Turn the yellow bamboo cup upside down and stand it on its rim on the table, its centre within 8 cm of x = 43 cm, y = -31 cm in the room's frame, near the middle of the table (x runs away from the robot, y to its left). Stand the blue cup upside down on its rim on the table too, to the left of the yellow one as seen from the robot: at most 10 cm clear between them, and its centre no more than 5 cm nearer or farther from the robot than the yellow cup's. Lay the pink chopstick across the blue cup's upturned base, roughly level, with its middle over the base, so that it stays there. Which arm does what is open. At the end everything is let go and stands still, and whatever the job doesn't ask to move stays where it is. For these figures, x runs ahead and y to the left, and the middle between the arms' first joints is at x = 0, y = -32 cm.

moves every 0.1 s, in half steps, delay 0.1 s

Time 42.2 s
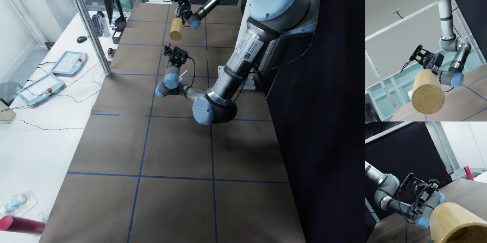C555 R504668570490511401413547514007 L493676520506500600589546495088

R519478389474488495493 L502508544
R509488428486494497493 L503504524
R504494456492496498493 L503504512
R501498476 L502502508
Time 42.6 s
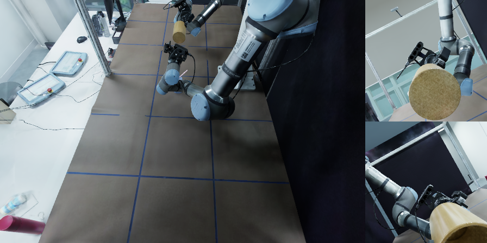C555 R506666558494501400413549506007 L493677525506500600589546495088

R501500488 L502502504
R500500494
hold
hold
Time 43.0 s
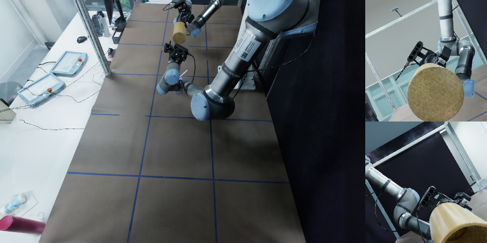C555 R506666556495500400413550504007 L493677526505500600589546495088

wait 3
L501496518502498500500
L502494534502496500500
L504490552
L505488564
L513474565
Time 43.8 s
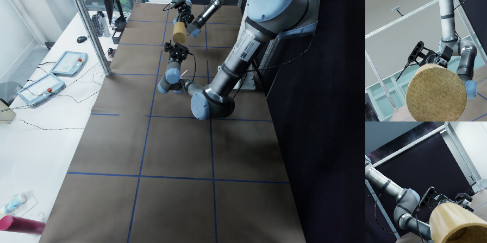C555 R506666556495500400413550504007 L493677530504500600589545496088

L519464561
L522458553
L524456545
L519464531
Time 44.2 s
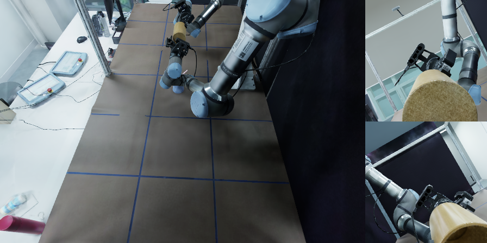C555 R506666556495500400413550504007 L495673537504500600589545497088

L513474519
L509484512500500500460
L504490506500500500460
L502494502500500500460
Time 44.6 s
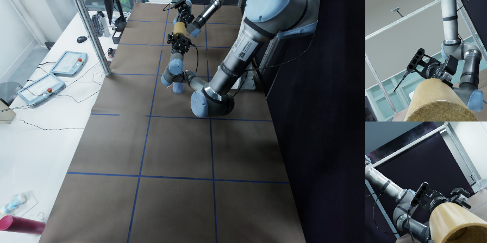C555 R506666556495500400413550504007 L497670539504500600589545497088

L502498500
L500500500500500500460
L500500500500500500460
L500500500500500500460
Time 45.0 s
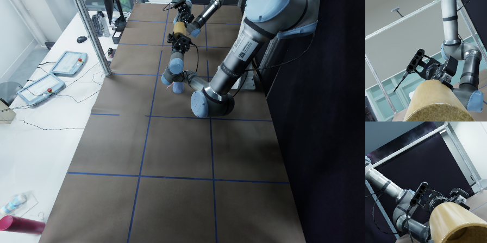C555 R506665556495500400413550504007 L497670540504500600589545497083

hold
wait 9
R502502500500500500529
R502502500500500500529
R502502500500500500529
